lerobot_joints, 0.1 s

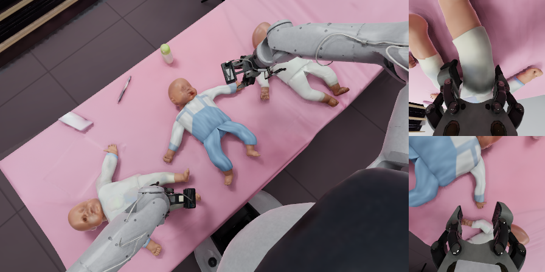R joints 36 -39 -62 -83 -19 -33 14, 498 -335 162, 28 31 -91, 92 -37 16, 71. L joints 7 -49 25 -107 56 -42 -47, 297 171 43, -1 0 -100, -82 58 1, 74. Camera 239 29 924, 20 -15 -97, -62 -79 0
{"right_j1.pos": 35.7, "right_j2.pos": -39.5, "right_j3.pos": -62.3, "right_j4.pos": -82.6, "right_j5.pos": -18.9, "right_j6.pos": -32.6, "right_j7.pos": 13.7, "right_grip.pos": 59, "left_j1.pos": 6.6, "left_j2.pos": -49.0, "left_j3.pos": 25.1, "left_j4.pos": -106.9, "left_j5.pos": 55.9, "left_j6.pos": -42.4, "left_j7.pos": -46.8, "left_grip.pos": 62}

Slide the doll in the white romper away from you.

{"right_j1.pos": 35.7, "right_j2.pos": -39.5, "right_j3.pos": -62.3, "right_j4.pos": -82.6, "right_j5.pos": -18.9, "right_j6.pos": -32.6, "right_j7.pos": 13.7, "right_grip.pos": 60, "left_j1.pos": 4.9, "left_j2.pos": -44.0, "left_j3.pos": 26.8, "left_j4.pos": -110.4, "left_j5.pos": 67.3, "left_j6.pos": -47.7, "left_j7.pos": -38.7, "left_grip.pos": 29}
